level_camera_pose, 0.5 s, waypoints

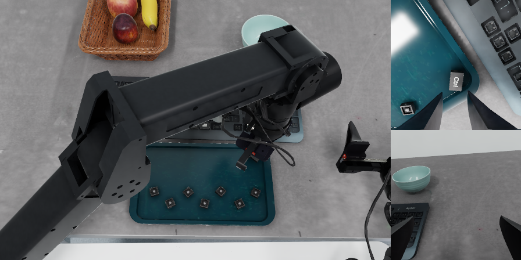R 307 496 275, -1 24 97, 100 7 -1, 88. L 120 571 277, -1 100 0, 59 1 81, 22. Camera 623, 0 87 48, 100 0 0
R577624319499524597600507499088 L530643319499600500559501581022

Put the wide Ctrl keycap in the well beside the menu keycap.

L531643319500600500566500575023
